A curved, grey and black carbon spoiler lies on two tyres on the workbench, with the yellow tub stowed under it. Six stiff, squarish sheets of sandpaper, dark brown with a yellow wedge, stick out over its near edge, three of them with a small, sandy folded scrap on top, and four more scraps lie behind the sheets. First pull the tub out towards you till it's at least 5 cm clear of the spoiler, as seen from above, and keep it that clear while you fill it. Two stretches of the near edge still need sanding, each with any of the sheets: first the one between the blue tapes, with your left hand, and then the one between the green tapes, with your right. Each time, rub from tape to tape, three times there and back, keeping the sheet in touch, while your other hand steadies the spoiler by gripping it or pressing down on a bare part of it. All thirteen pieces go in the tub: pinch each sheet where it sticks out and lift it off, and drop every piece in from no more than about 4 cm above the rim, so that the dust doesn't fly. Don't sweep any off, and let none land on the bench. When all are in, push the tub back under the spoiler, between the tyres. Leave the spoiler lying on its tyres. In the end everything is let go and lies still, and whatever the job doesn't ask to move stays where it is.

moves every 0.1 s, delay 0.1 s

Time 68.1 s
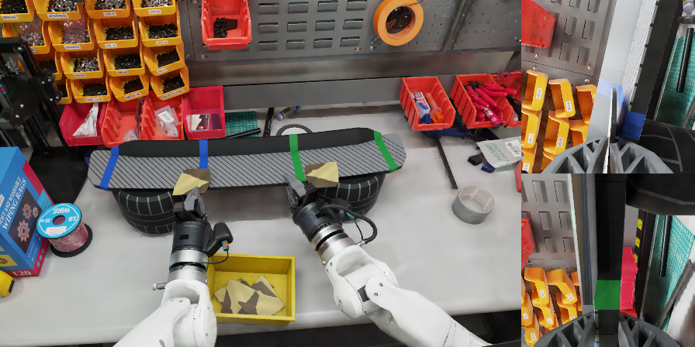C550 R514678396455500589500600500013e614703295 L469675387498498600519598503000e436644249

L515507499499499518500
L506503500499500504500
L502502500
L502502499
L502502499
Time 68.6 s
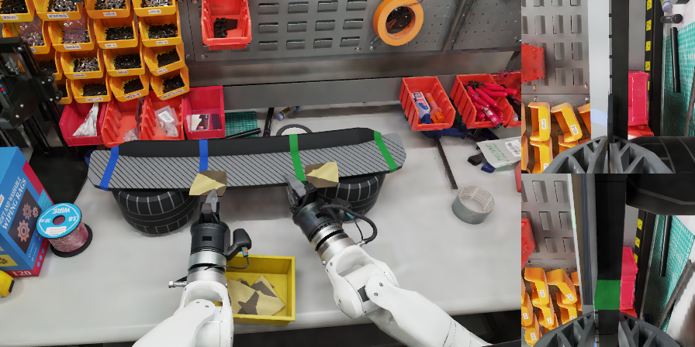C550 R514678396455500589500600500013e614703295 L475676387498498600500600502000e436647251

L501502499
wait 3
L490498499500500518500
L480495499499500536500
L457498499499498525500
L438502499499497507500
L425502499500497501500
L418501499500497501500
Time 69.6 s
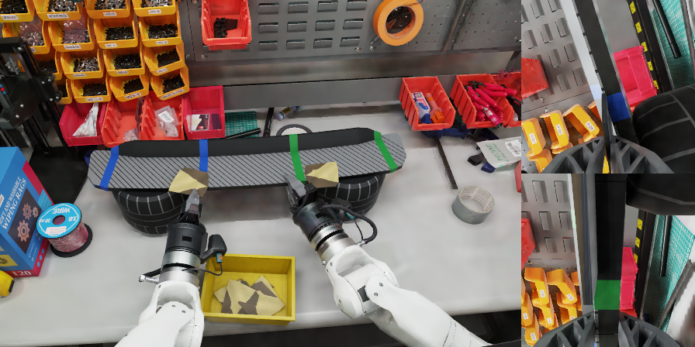C550 R514678396455500589500600500013e614703295 L461675387502498600469595502001e436642246

L413500499500496501500
L412500500500497501499
L420500500500497501499
L426500500500496502499
L448502504500498483499
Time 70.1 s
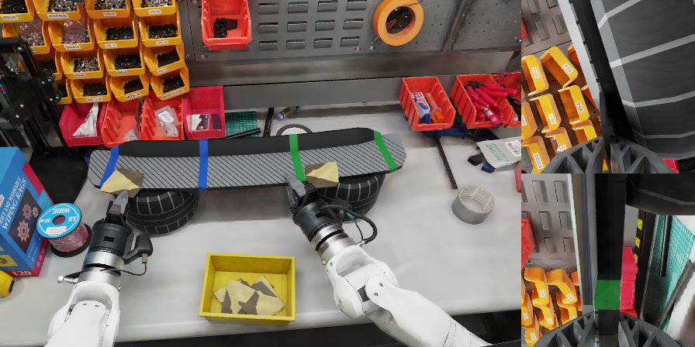C550 R514678396455500589500600500013e614703295 L425675387501498600469595502001e436640243

L459505507500499464499
L490500502501499463500
L511494495501499468500
L539496494500501482500
L555500498500501495500
